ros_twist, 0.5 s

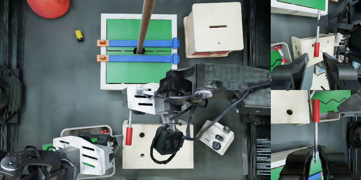R -26 -6 207, -25 50 -83, 5 86 51, 7. L -99 41 240, 3 -61 -79, 0 -79 61, 30. Camera -2 3 701, 3 -3 -100, 0 -100 3

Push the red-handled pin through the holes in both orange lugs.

right_twist: {linear: {x: 0.003, y: 0.004, z: 0.001}, angular: {x: 0.05, y: -0.03, z: 0.08}}
right_gripper: {position: 0.000}
left_twist: {linear: {x: 0.001, y: 0.001, z: 0.001}, angular: {x: 0.01, y: 0.00, z: 0.00}}
left_gripper: {position: 0.030}
